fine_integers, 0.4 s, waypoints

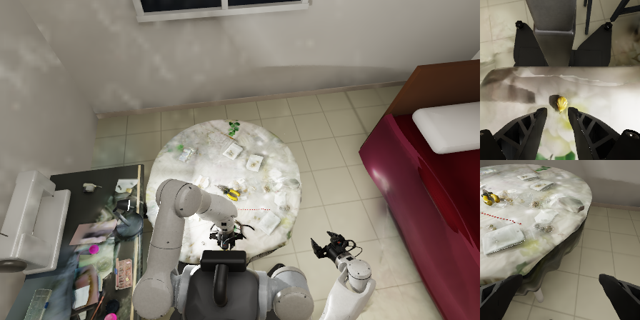R 252 -405 124, 74 32 -59, 39 -92 0, 82. L 225 12 37, -31 0 -95, 1 100 -1, 23. Camera -83 -41 1305, 53 0 -85, 2 -100 1
25224,-40453,12407,-25978,-5247,-13164,8240,22508,1216,3709,-109,-28252,57,2301

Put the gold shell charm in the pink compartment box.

25224,-40453,12407,-25978,-5247,-13164,8240,21346,1519,1559,-109,-28260,15,2344
